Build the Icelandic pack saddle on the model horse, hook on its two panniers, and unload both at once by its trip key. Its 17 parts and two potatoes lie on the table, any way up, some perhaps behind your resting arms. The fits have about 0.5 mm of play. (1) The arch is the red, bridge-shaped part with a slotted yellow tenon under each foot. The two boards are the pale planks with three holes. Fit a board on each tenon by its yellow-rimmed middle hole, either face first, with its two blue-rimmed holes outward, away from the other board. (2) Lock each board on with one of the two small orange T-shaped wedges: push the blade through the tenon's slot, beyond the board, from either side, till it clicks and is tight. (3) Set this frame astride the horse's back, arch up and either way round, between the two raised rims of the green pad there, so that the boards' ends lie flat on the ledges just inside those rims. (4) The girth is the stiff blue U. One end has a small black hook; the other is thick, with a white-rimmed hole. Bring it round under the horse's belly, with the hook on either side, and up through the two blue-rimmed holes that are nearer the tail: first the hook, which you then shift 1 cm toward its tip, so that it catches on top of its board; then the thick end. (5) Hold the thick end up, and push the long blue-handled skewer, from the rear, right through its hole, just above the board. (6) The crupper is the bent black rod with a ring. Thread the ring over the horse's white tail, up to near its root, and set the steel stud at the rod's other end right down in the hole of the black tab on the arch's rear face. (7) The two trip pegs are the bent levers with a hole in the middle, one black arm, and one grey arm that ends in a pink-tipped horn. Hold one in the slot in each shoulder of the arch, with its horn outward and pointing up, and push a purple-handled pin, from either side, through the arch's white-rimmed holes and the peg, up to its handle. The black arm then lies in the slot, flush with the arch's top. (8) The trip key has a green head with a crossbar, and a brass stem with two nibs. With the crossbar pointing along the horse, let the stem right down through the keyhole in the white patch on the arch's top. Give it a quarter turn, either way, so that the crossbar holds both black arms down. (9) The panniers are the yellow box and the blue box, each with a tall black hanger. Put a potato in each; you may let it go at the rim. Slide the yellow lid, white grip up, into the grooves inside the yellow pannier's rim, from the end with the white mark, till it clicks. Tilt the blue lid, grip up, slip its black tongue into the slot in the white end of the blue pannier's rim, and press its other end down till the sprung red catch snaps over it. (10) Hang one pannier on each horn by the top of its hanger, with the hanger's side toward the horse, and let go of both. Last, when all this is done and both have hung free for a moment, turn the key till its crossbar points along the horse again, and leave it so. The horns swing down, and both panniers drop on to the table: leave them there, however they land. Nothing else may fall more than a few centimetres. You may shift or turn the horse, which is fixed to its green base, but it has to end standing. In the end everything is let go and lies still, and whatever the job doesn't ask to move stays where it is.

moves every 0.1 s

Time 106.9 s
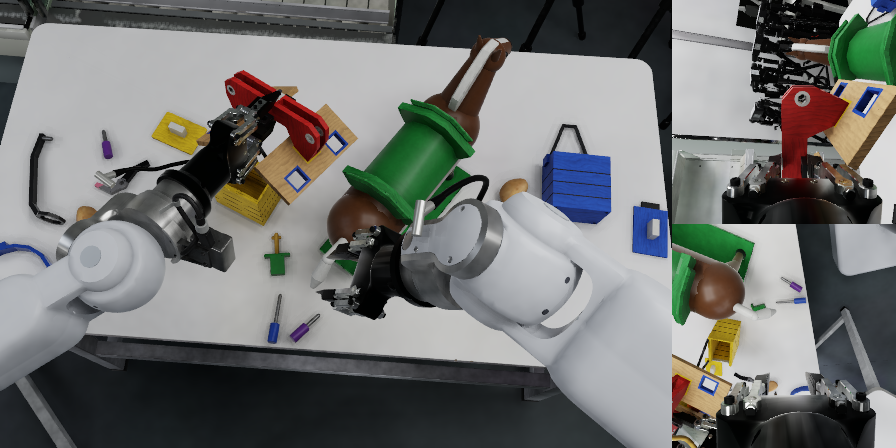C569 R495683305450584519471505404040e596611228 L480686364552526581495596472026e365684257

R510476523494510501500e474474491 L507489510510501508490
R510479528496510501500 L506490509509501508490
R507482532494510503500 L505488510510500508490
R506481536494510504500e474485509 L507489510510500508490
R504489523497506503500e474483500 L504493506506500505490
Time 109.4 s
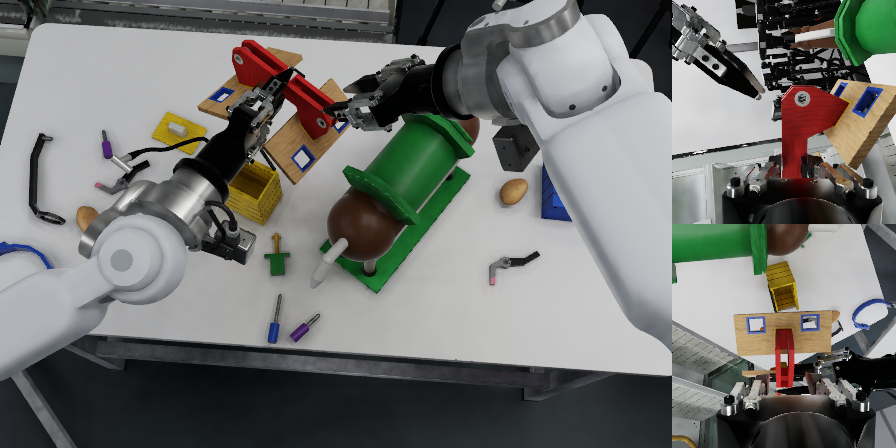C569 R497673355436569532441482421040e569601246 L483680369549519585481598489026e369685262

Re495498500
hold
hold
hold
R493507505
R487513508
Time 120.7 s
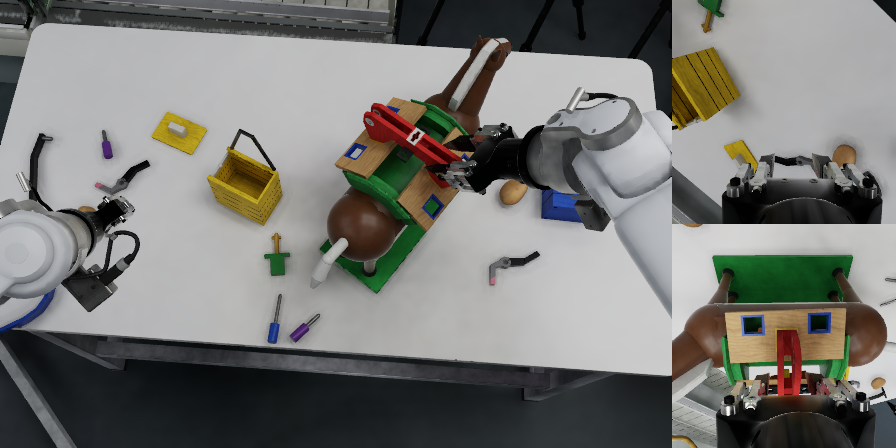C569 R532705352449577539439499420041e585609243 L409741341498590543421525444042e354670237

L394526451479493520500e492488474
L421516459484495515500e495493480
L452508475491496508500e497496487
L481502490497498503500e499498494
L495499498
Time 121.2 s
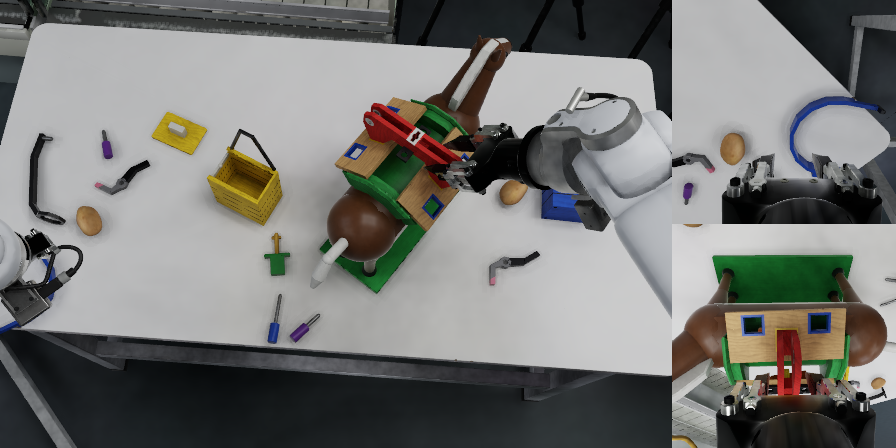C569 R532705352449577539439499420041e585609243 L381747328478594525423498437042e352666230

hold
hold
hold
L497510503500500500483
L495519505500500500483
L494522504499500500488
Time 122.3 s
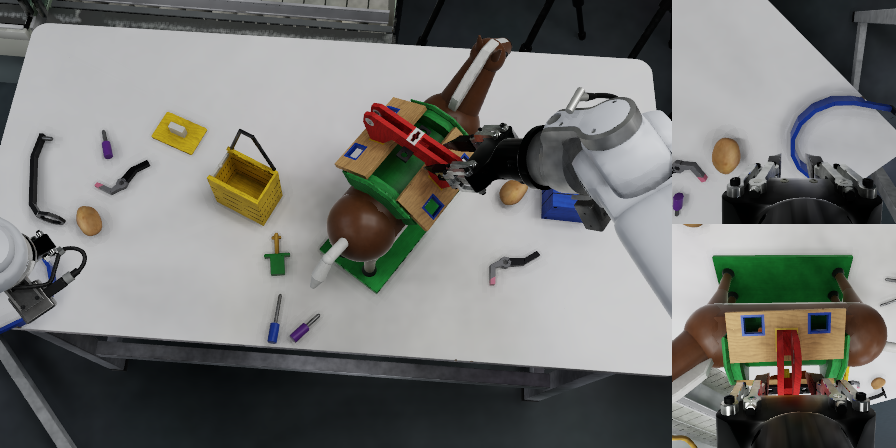C569 R532705352449577539439499420041e585609243 L378756330478594525422498437027e352667232

L497508502
L497508502
L498508502
L498508501e501495503
L498505501e501495502
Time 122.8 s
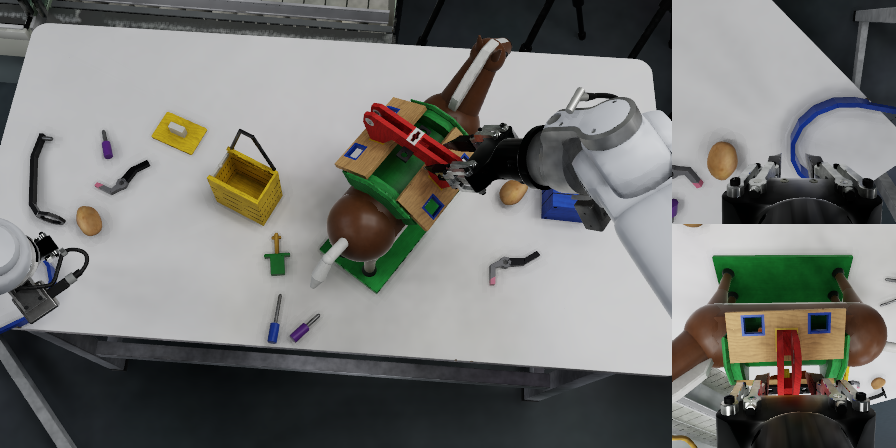C569 R532705352449577539439499420041e585609243 L378760331478594525422498437027e353667233

L498500501
hold
hold
hold
L498509503
L497516505
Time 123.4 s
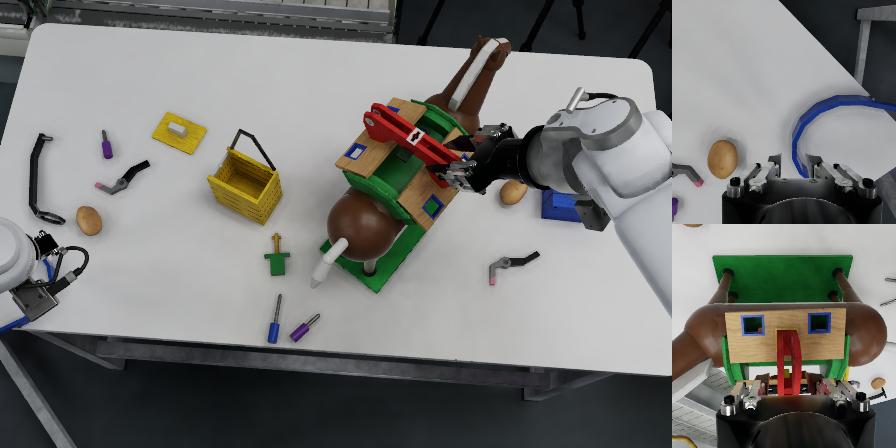C569 R532705352449577539439499420041e585609243 L377761332478594525422499437027e353667234

L495518503500499500500
L497510501
L497509501
L498509502
L497510501
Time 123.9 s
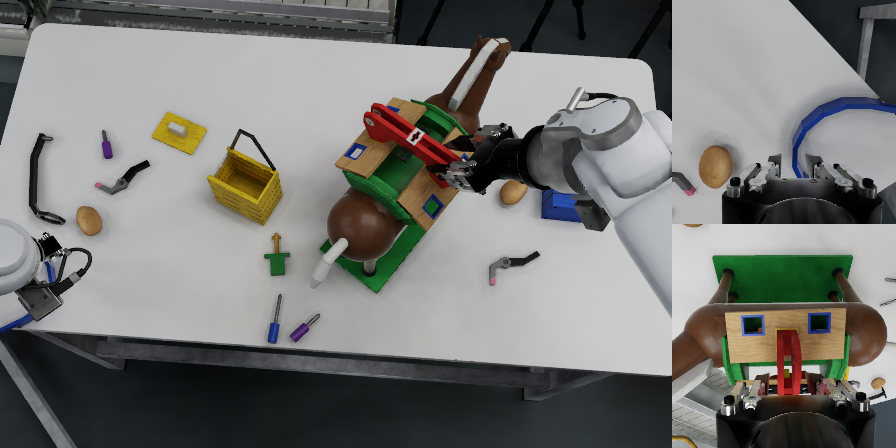C569 R532705352449577539439499420041e585609243 L376766333478594525423499437027e354668236

L497509502
L497507502
L497507501
L498508501
L498507501
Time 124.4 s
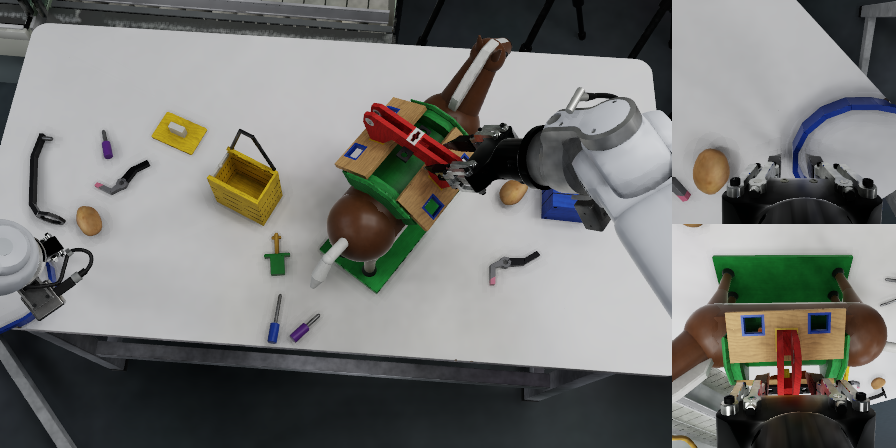C569 R532705352449577539439499420041e585609243 L375770334478594525423499437027e354668237

L498503500500500500473
L499501500500500500473
L499501500500500500484
L499501499500500500495
L499501499500500500495
L499501499500500500495
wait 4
L500490499
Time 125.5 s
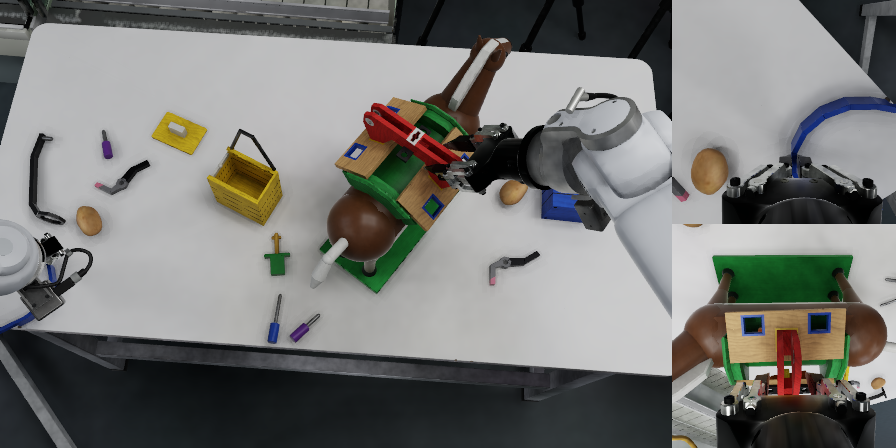C569 R532705352449577539439499420041e585609243 L375770334478594525423499437006e354668237

L500479500
L501470504
L502467505
L514473510503498497495
L527479517505496494495
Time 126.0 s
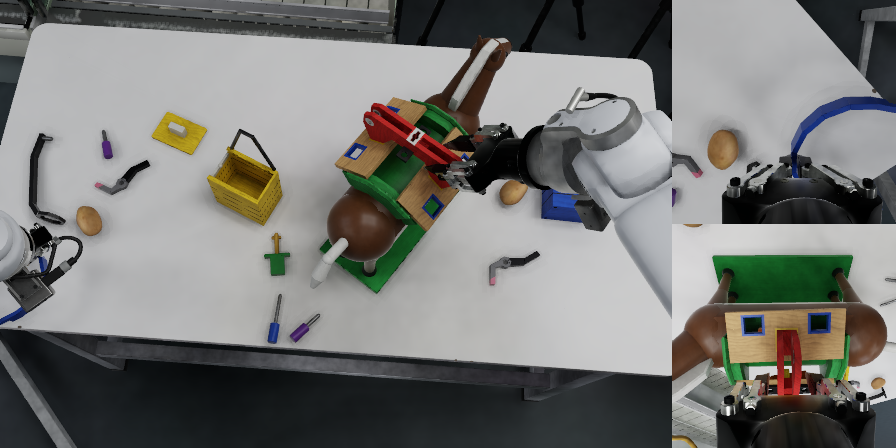C569 R532705352449577539439499420041e585609243 L378759335480595525424502434006e353666236

L533481519505496494495
L520487513503498496495
L521486513503498496495
L527485514503496494495
L533480518503496493495
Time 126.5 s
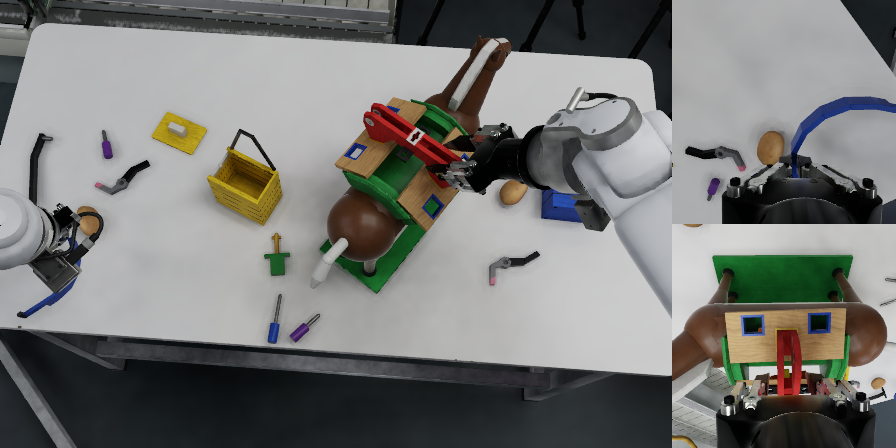C569 R532705352449577539439499420041e585609243 L391753341488595528430512430006e356665241

L522485513502497495495
L521485513502497495495
L527484513502495493495
L533480515502495492495
L522485511502497495495
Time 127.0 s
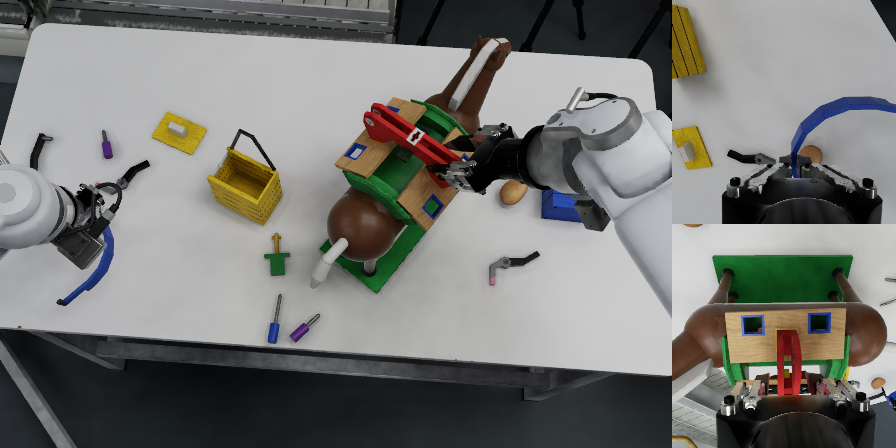C569 R532705352449577539439499420041e585609243 L404747346497596529437521425006e358663246

L521485510502497494495
L528483510500496491495e506491511
L534480513501495491495e509489514
L521484511501496495495
L522486507500497493495
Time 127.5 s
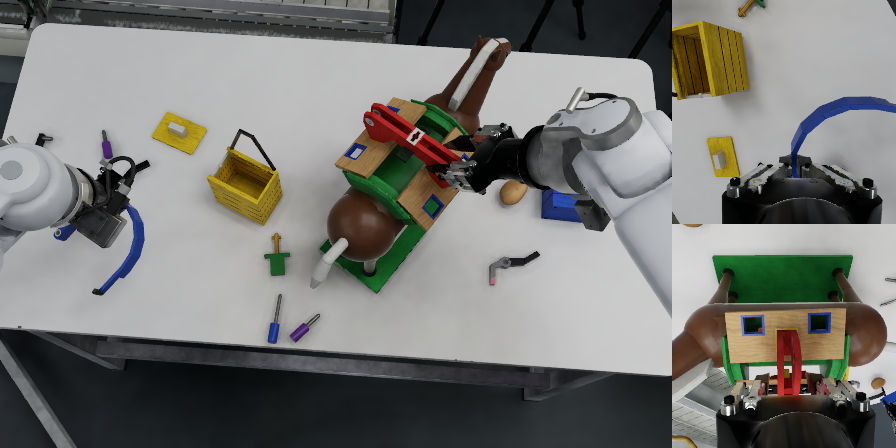C569 R532705352449577539439499420041e585609243 L417741348507595529445528421006e361661251

L528482508500495490495
L533479510500495490495
L522485508500497494495
L522485507499497492495
L528482506498495489495
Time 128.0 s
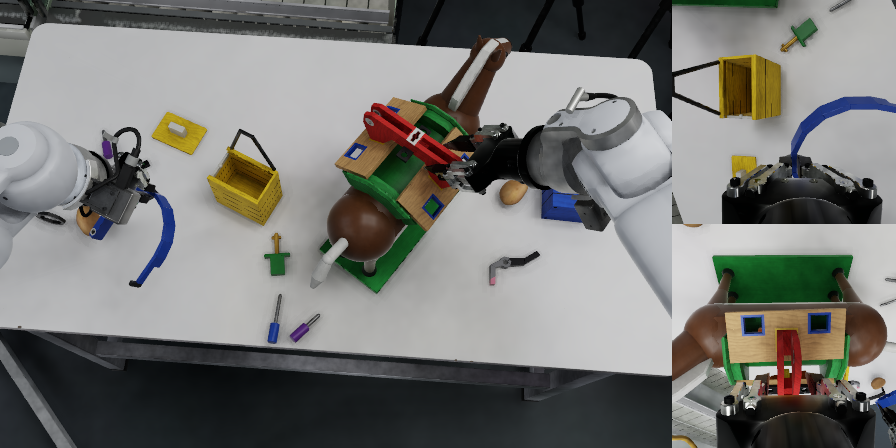C569 R532705352449577539439499420041e585609243 L430734351521594527457534416006e363660254

L531479508498495489495
L531479507498495488495
L531478506497494487495
L526480505497495489495
L527479505497495488495
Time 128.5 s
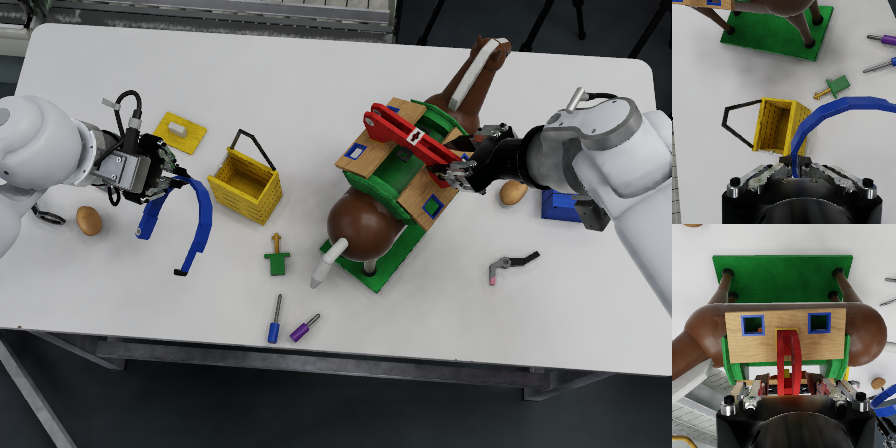C569 R532705352449577539439499420041e585609243 L445725352538589524473535411006e366661258

L529478505496494486495
L522482504497495490495
L522481504496495489495
L528477503494494485495
L517484504497495491495
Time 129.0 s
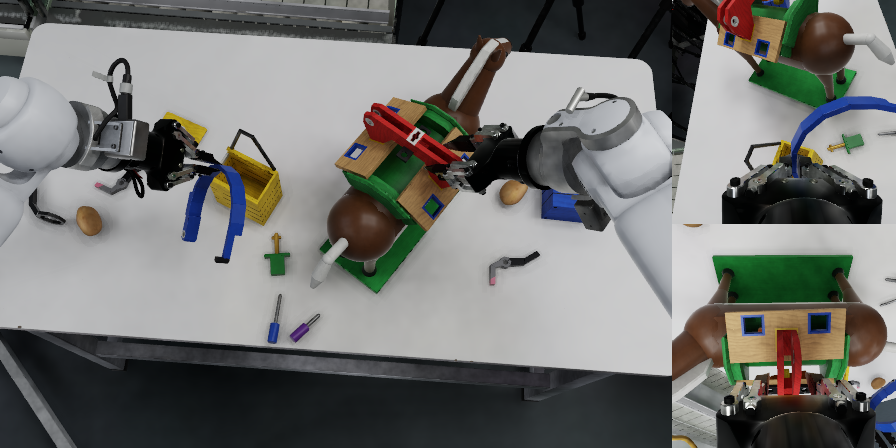C569 R532705352449577539439499420041e585609243 L458716353555581521489531406006e368662261

L516484504496495491495
L523479502494494486495
L525476504493492484495
L522477503492492484495
L521478503492493484495
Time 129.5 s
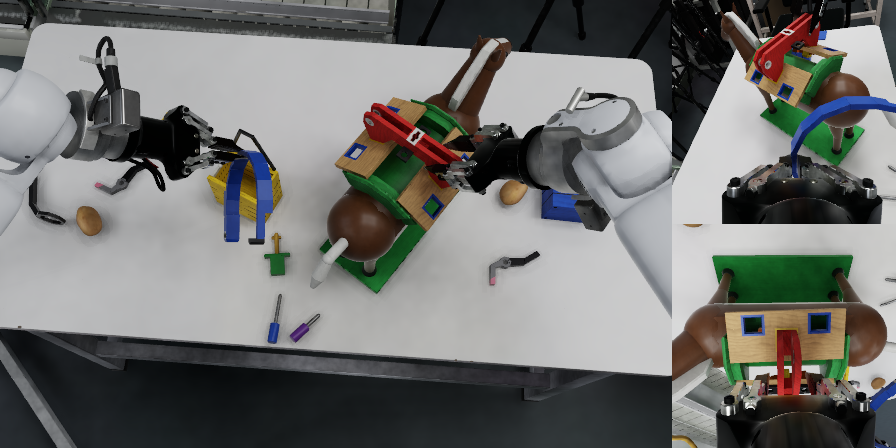C569 R532705352449577539439499420041e586609243 L468707353571568518508518402006e368665262

L519479504492493484495e501502501
R506492496 L517481503491492485495e500501500
R511484492 L513483503491492486495
R515479490 L512483503491493485495
R514480490 L510486503490493485495
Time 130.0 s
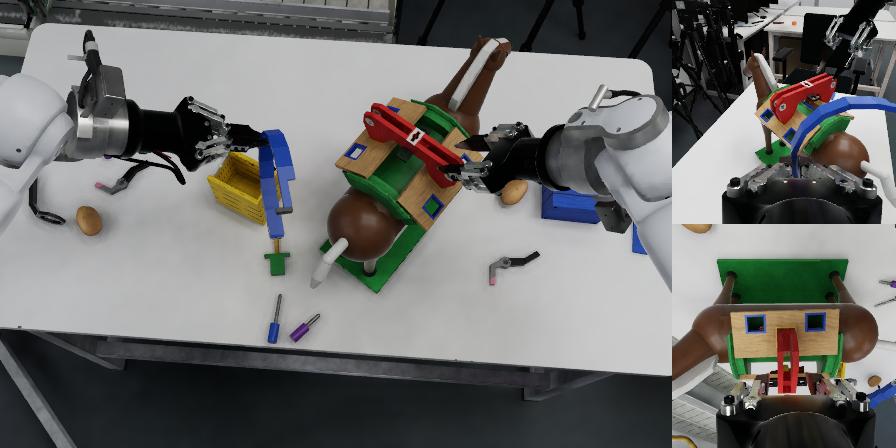C569 R536699349449577538440500420041e587608238 L477698354585550519523496403006e368669262

R509488494 L505491502494496491495
R497492495500505504500 L503493502495496493495e498496497
R490493493499508506500 L505490502494495491495e498495497
R488493491499507506500 L504493501495496492495
R492496494500504504500 L504494500497498495495
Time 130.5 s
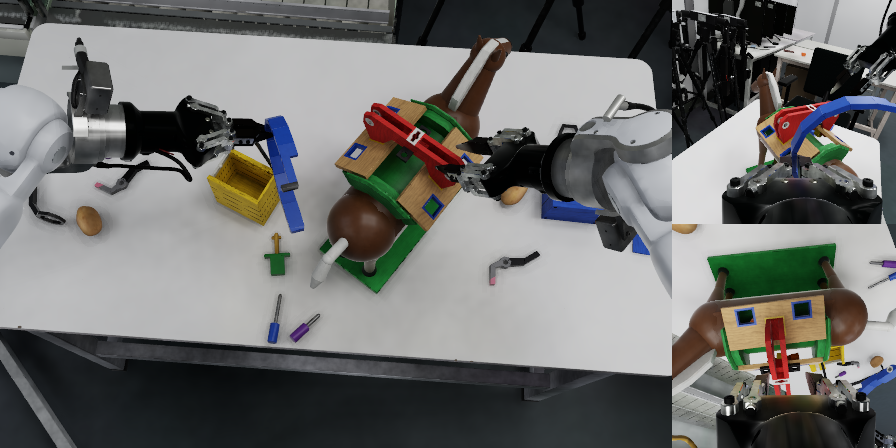C569 R534695347447573543433495426041e590607232 L479695355590539521530482406006e367670260

R493498495499503504500 L503495500497499495495
R493497496498504505500 L503494500497498495495
R493496496498504505500 L502496501497497495495e498494497
R493497496498504505500 L503495499497498495495e498492498
R493497496498504504500 L503496499497499496495
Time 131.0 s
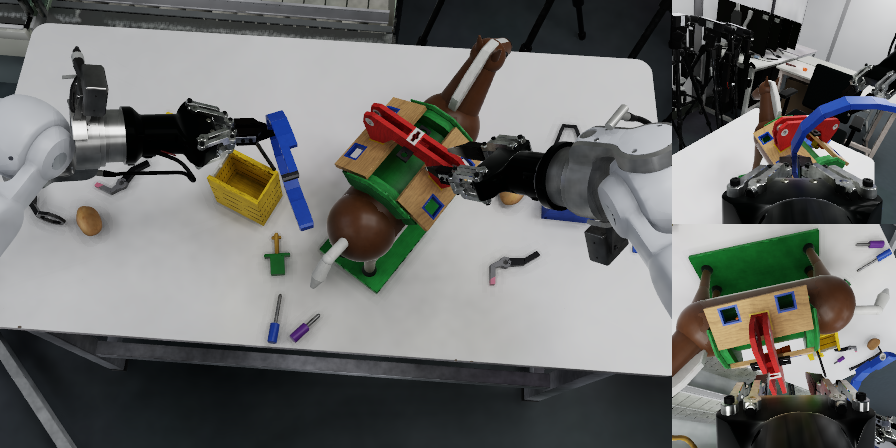C569 R531693345445570545428487432041e591607230 L480694355592533522531474409006e366669260

R493497496498503504500 L503494500497498495495
R495498497499502503500 L502495501499499497495
L501497499
L501496499
L501496500
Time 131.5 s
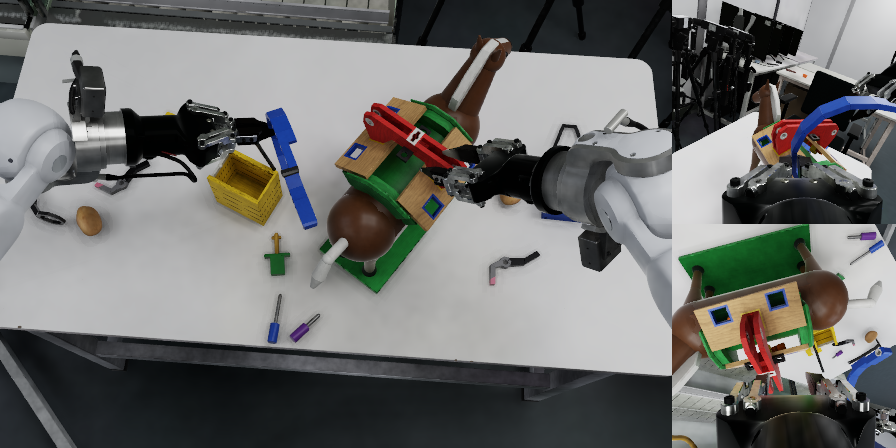C569 R529693345443569546427484434041e592607229 L480693355593530523532471410006e366670259

L501496500
L501497500
L501498500
hold
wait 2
R494497497498505506500 L502498501495497493495
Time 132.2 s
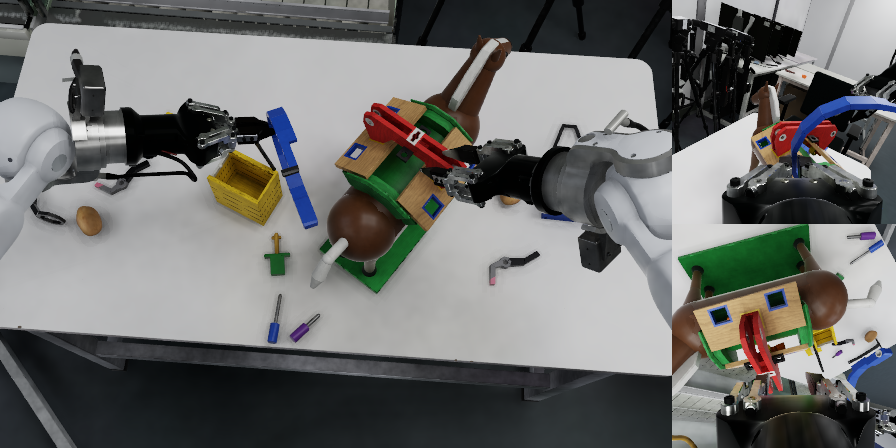C569 R529692344443568546426482435041e593608228 L481692355593528523531469410006e366670259

R487494493496510512500 L503496502491494487495
R485495489495511513500 L501502500489493486495
R485496489495511513500 L501502499489493485495
R486497489495512512500 L501504499489494485495
R488498489494512512500 L500506498489494486495e495508492
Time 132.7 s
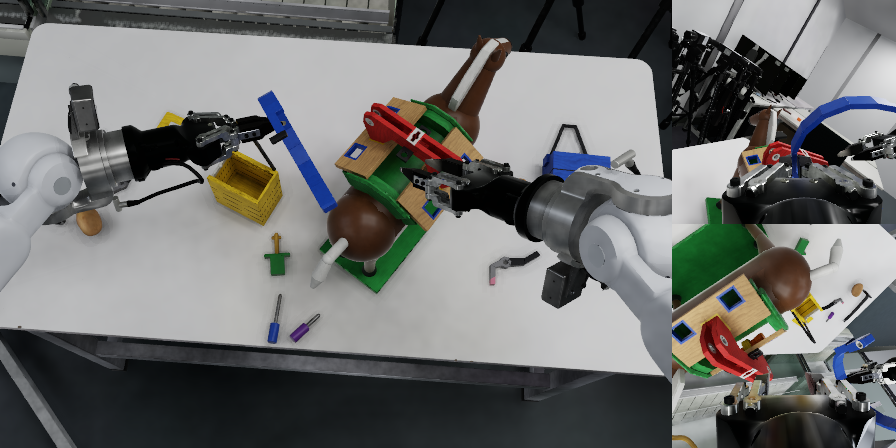C569 R522689341439558555421459455041e597610223 L482690356595508531530445422006e364677256

R488498489494512511500 L499507498489494485495e495508491
R491500490493513511500 L499509497490494485495
R490501489493513510500 L499513496490493486495
R492502490492513509500 L498513495489494485495
R492501490491512509500e504502494 L498513494490494484495
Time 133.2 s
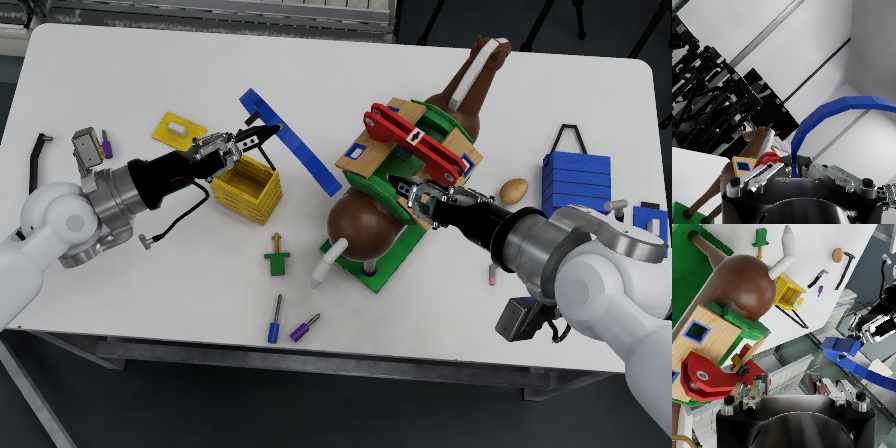C569 R518689336443554562423439482041e599610218 L481692356590489543521425437006e361682251

R492501492491512508500e503502495 L498514494490493485495
R492501492490512508500 L499515492490494485495
R492501492489511507500 L499515492491494484495
R493501493489510506500 L498518491491493484495
R494501494488510506500 L499519490491493484495
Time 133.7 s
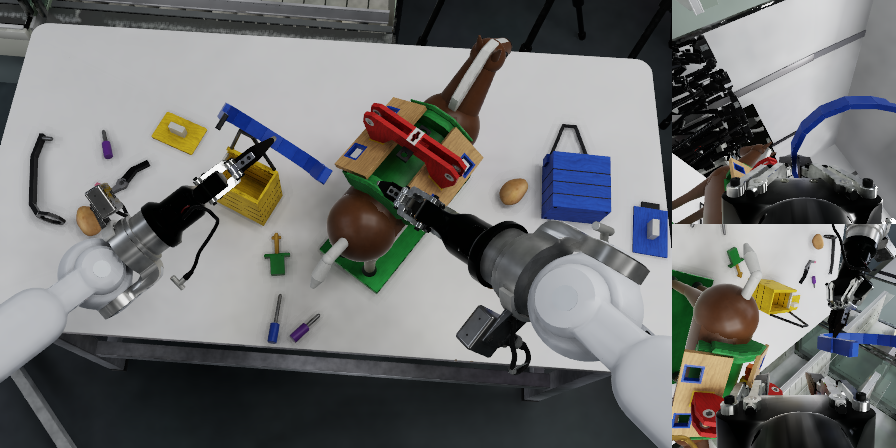C569 R514690333449559563432428512041e598609217 L479698354577473558505412453006e361690248

R494502495487510507500 L500518488492493484495
R493501497487509507500 L500519488492493484495
R494502498486508507500 L500520487492493483495
R494502499486507507500 L500520487493492483495
R493502500486507507500 L500521486493492484495
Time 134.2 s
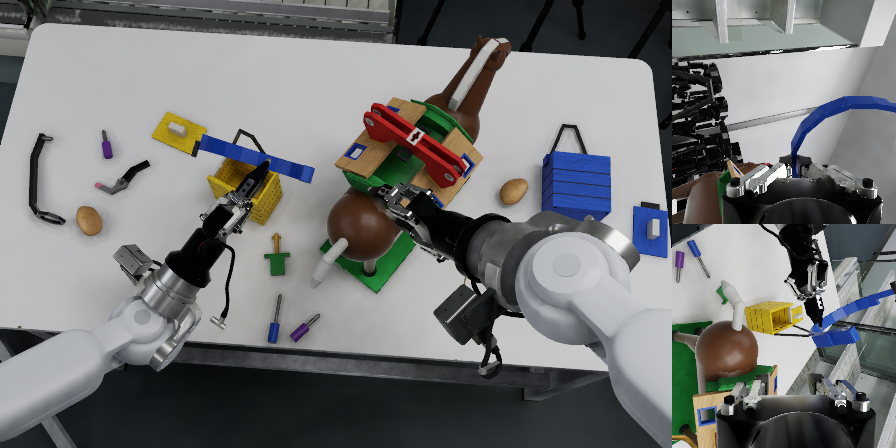C569 R511692330449567554447426541041e595607220 L477706350557461572484408463006e364702246

R492502500485506508500 L500521486493492484495
R491502501485505508500 L499521485494491484495e516545486
R492502503485506509500 L499521484495490484495e520551481
R490502503486506509500e501507518 L497522484494489483495
R490502503486505509500e502509519 L498522485494489483495
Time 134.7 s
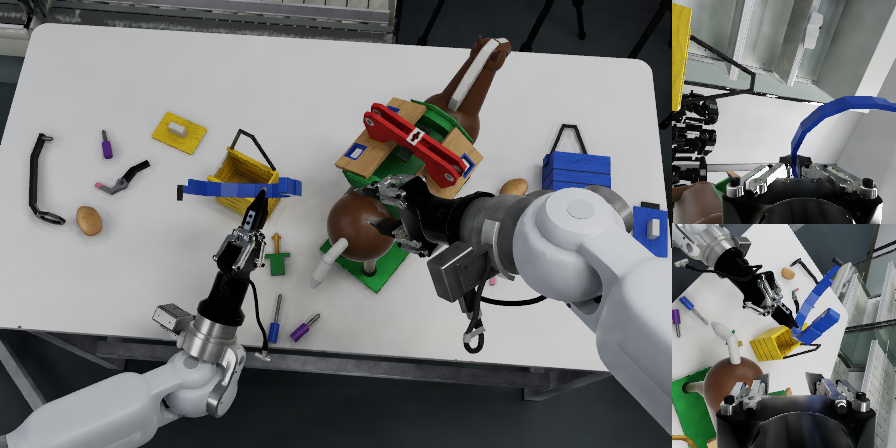C569 R505693329442571540465433566041e593608228 L475715344530456585465412467006e372721240

R488501504486505511500 L501514490497495490495e518533481
R487501505486506511500 L502507496499499497495e509520481
R487502505486506510500 L495502501
R486502505486505510500
R486503506487505509500 Le504509487
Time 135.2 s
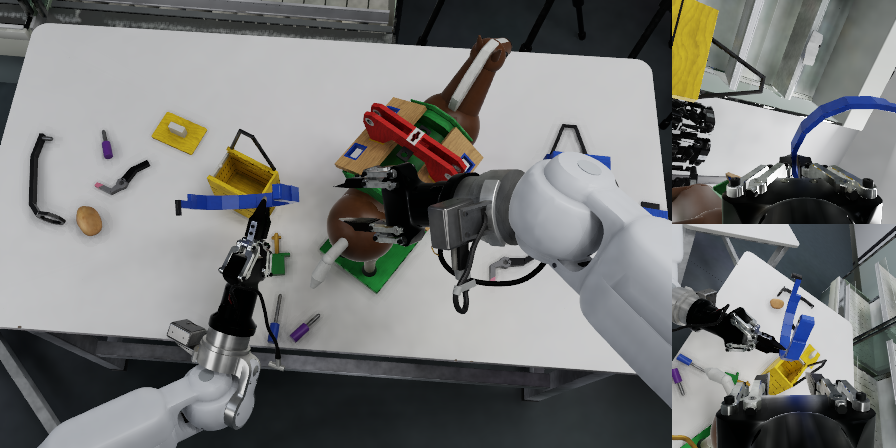C569 R498694330431566528484448584041e593612236 L475717342525456586461414467006e376730235

R488503506489505507500 Le505512483
R490502504491504505500
R495501503495502503500
R496501503496501502500 Le505510486
R494500503494501502500 Le507512483
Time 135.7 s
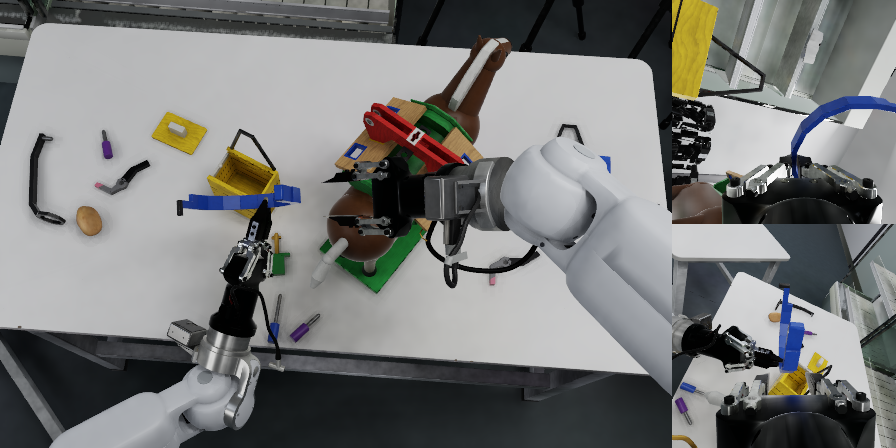C569 R494694331426564523493459591041e592614242 L475717342525456586461414467006e378733231

R493501503493502502500 L499502500
R493501504493502502500
R494502503493501502500
R497501504497501501500 Le504507489
R500501503 Le504506490
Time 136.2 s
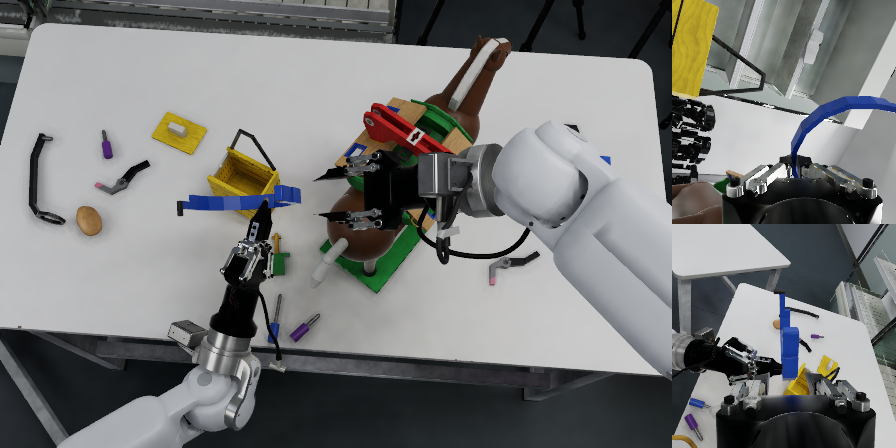C569 R491695332425563518496467594041e590615246 L475717342525456586461414467006e379735228

L498501501
hold
hold
hold
hold
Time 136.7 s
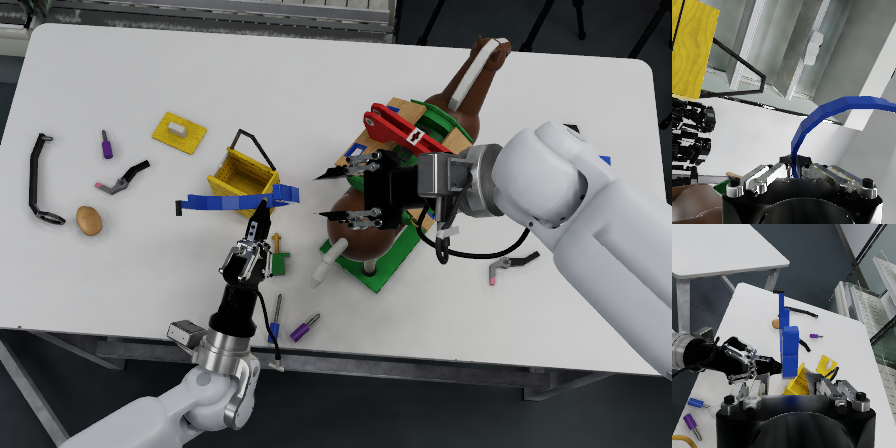C569 R491695332425563519496467594041e590615246 L475717342525456586461414467006e380736227

hold
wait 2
R493504503500499500500
R487508505499498500500
R486509505
R493505504
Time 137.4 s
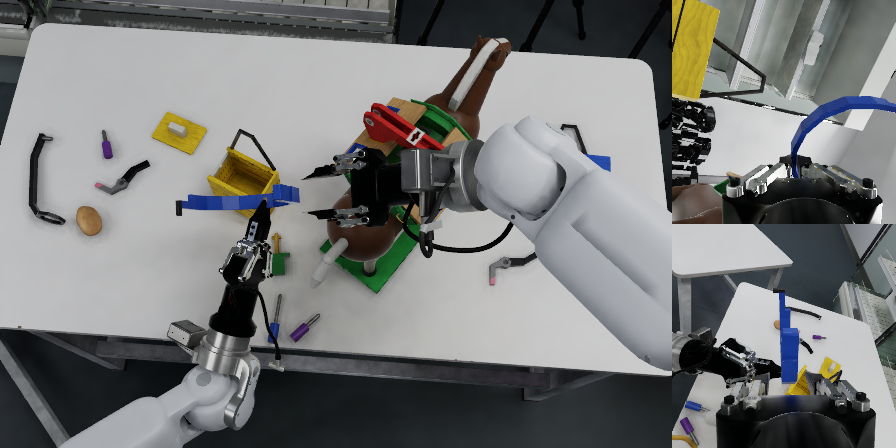C569 R487698334425564517494468595041e587615250 L475717342525456586461414467006e380736227

R494504503
R493504503
R492505502
R494504502
R495503502500499500500
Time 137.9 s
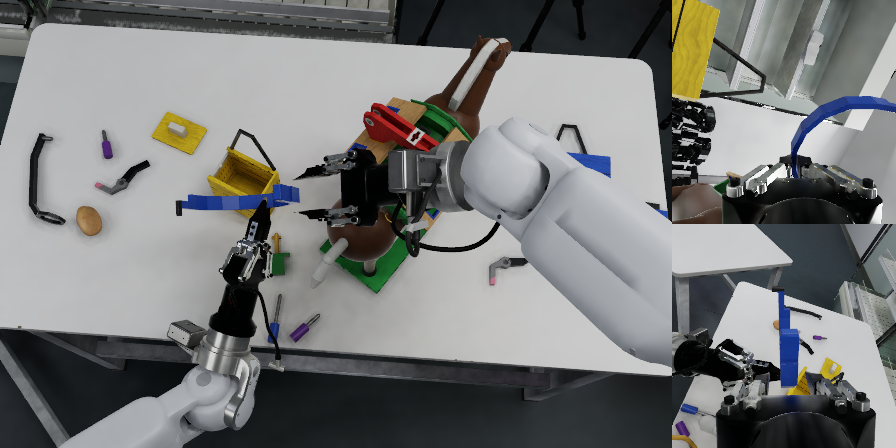C569 R485700335425564517494468595041e585616252 L475717342525456586461414467006e380736227

R495503502
R494504502
R496503501
R498501501500500500460
R499499501500500500460
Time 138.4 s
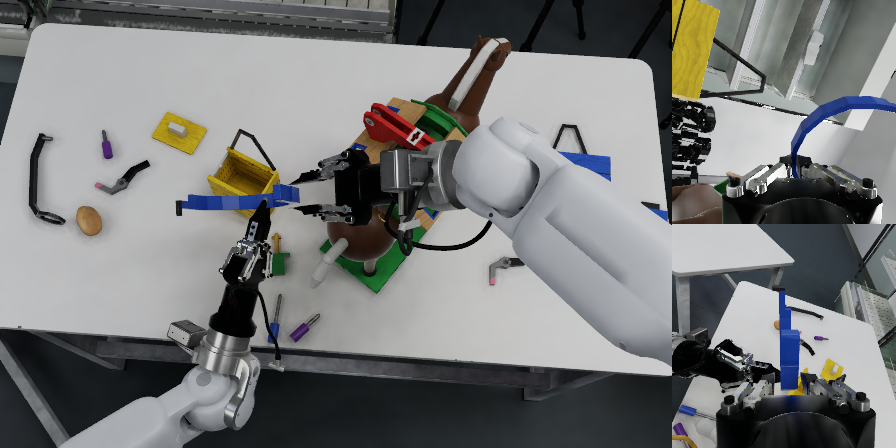C569 R483701335425564516493468594024e584616254 L475717342525456586461414467006e380736227

R499499501500500500471
R499500500500500500481
R499500500500500500481
R500500500500500500481
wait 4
L500500500500500500521
L500500500500500500521
L500500500500500500517
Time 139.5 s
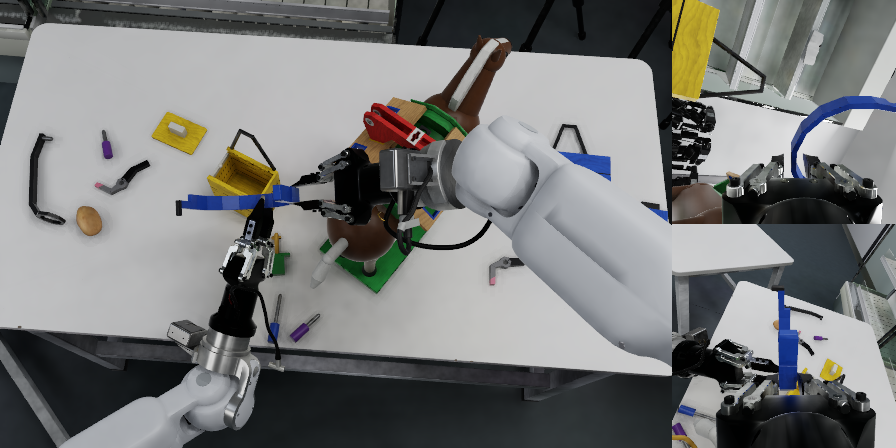C569 R483701335425564517493468594020e583616254 L475717342525456586461414467023e380736227

L500500500500500500505
hold
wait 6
L498505490
L495510480
L494514475
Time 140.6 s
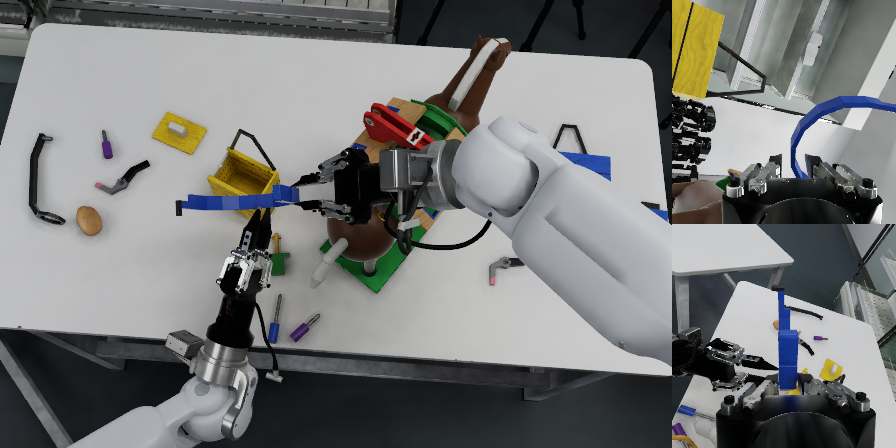C569 R483701335425564517493468594020e584616253 L473720337524456586461414467025e378735224

L493513475
R512493495501504498490 L499512479498502506510
R525487491502509495490 L505512484496504511510e484486487
R529483489503510495490 L506509487497505511507e484485490
R528485486503509495490 L505509488497504511500
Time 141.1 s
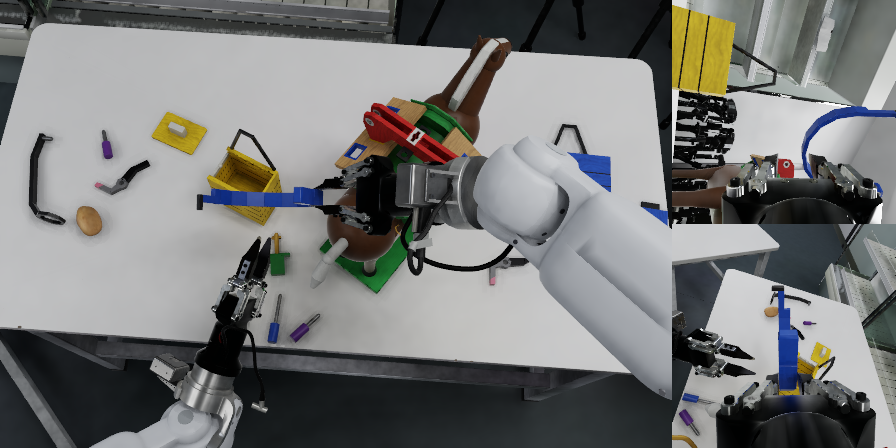C569 R492696332431568527503466594020e588611242 L474726328535464587472408473034e371730218

R530486485502509494490 L505509489497504512500
R528486486502508494490 L506507490497505511500
R528487487503509494490 L505506492497505511500
R530488486502510493490 L505505492497505512500
R527489485502508493490 L505504492498504511500
